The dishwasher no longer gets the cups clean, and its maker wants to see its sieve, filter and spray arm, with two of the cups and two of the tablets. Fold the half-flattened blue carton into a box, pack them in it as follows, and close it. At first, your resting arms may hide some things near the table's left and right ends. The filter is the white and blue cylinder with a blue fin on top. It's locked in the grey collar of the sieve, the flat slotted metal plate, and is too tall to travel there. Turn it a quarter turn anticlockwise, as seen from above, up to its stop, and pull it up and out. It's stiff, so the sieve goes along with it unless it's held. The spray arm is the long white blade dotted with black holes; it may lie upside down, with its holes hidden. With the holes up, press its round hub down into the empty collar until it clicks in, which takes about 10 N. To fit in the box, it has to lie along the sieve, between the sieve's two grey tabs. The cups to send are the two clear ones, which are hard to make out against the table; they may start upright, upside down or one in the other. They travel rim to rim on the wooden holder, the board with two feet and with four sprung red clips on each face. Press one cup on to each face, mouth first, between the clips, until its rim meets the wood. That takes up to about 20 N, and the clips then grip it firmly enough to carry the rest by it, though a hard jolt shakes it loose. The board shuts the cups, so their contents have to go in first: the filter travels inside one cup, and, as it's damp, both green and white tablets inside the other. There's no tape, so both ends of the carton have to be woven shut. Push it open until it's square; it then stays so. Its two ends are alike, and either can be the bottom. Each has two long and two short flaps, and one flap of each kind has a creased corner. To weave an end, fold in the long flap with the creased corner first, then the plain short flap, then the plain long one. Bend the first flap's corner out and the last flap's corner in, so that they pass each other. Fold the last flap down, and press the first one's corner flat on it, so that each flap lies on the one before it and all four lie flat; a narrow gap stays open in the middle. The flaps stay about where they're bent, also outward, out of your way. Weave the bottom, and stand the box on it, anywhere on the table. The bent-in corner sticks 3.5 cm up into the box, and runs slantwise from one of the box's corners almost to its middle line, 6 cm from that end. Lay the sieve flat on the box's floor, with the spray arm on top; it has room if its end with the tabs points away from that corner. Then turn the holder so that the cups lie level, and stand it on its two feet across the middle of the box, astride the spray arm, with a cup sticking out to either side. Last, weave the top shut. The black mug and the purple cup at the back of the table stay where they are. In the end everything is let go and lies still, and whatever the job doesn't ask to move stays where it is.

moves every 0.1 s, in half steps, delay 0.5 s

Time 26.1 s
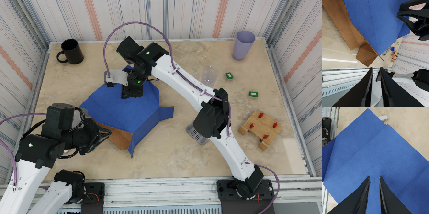C561 R462695369451587494492502600019 L456689329560569541558428538016

R502496498
R502496498
R502496498
R502496498
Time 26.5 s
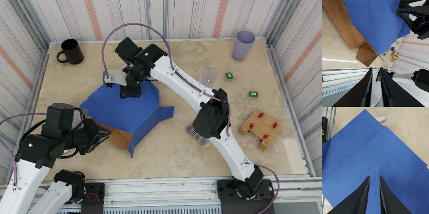C561 R461695370451587497493499600019 L456689329560569541558428538016

R502496498
R502496498
R502496498
R502496498
R500500500502500502540 L505504510504500500484
R496506504502500504540 L512508519506500499484
R494508505504500504540 L516512523508500499500
R491496507507500507532 L521510526508498497500
R493494507507500507522 L522514522504498496500
R497498506507500505506 L522516518
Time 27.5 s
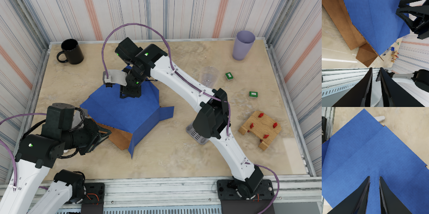C561 R461696370451587497493500600039 L455689329559570541558428538004

R498498504504500504500 L516508517502496496500
R502504504502500500500 L512498517504496496500
R506510501 L508490517506496495500
R508516499500500496500 L508490515506496495500
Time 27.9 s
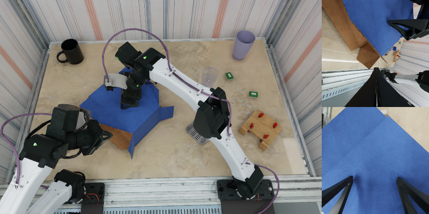C561 R461701370452588496493501600090 L458694329559570539560429537000

R510518499497500494500 L507490513504498496500
R512524497497500490500 L507490511504498496500
R514530497495500488500 L507492509
R516536494495502486500 L505492506
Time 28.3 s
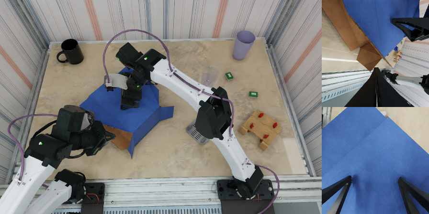C561 R461701370451587497493500600090 L459695330559571538560429538000

R516536494495502488500 L502496504
R516536496495502488500
R516534494495500488500
R516534494495500486500
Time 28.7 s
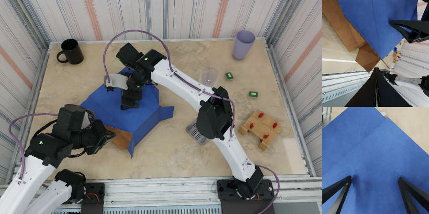C561 R461701370451587497493499600090 L459695331560570540558428538000

R516534496495500486500
R516534496495500486500
R514532497495500488500
R514532495495500488500
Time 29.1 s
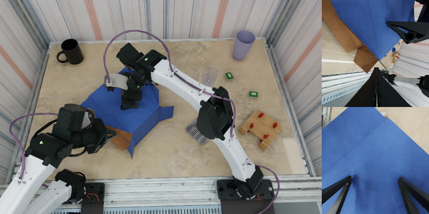C561 R461701369451587497494499600090 L460694331560569541558428538000

R514532495495500488500
R514532495495500488500
R512530495495500490500
R512530495495500490500
R512530495495500490500
R512530495495500490500
R512530495495500490500
R512530495495500490500
R512530495495500490500
R512530495495500490500
R512530495495500490500 L505494512502502498500
R512530495495500490500 L513490527502504498500
R512530495495500490500 L516484543
R512530495495500490500 L519474554508504497500
R512530495495500490500 L522462558516506494500
R512530495495500490500 L524456560521506492500
R512530495495500490500 L519460548519506492500
R512530495495500490500 L514462537519504492500
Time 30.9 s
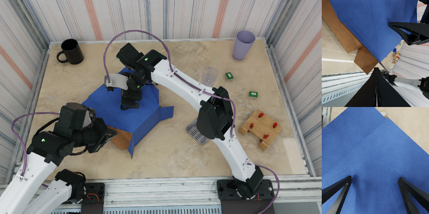C561 R461701369451587497494499600090 L460697334558573537559431542000

R512530495495500490500 L502456520516504494500
R512530495495500490500 L493452507514504495500
R512530495495500490500 L482446504514504497500
R512530495495500490500 L480452496510506499500
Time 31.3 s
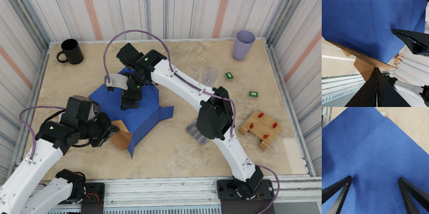C561 R461701369451587497494499600090 L462698337558574534560433544000

R512530495495500490500 L476458496515508505500
R512530495495500490500 L474464501517510508500
R512530495495500490500 L463472514526510518500
R512530495495500490500 L451478529531510525500
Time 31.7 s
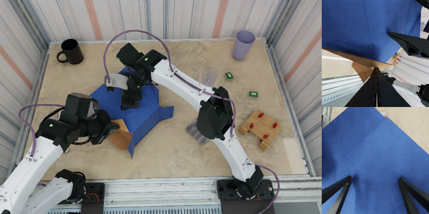C561 R461701369451587497494499600090 L460695340558572537558431543000

R512530495495500490500 L441482538537510532500
R512530495495500490500 L434484547542510536500
R512530495495500490500 L433484551542512540500
R512530495495500490500 L439484552542512538500
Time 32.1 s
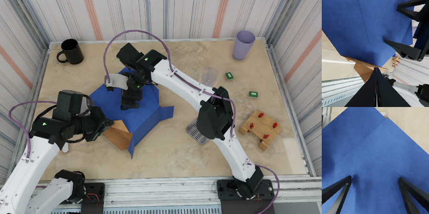C561 R461701369451587497494499600090 L455693342555572542562431538000

R512530495495500490500 L454486543535512533500
R512530495495500490500 L462488538531512529500
R512530495495500490500 L465496532527512526500
R512530495495500490500 L465500528522510522500
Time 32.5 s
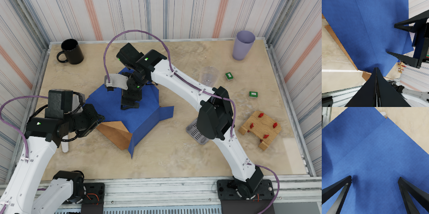C561 R461701369451587497494499600090 L444693348544573553572437528000

R512530495495500490500 L474500523518508518500
R512530495495500490500 L482498520516508517500
R512530495495500490500 L486498519516506515500
R512530495495500490500 L488498517511504511500
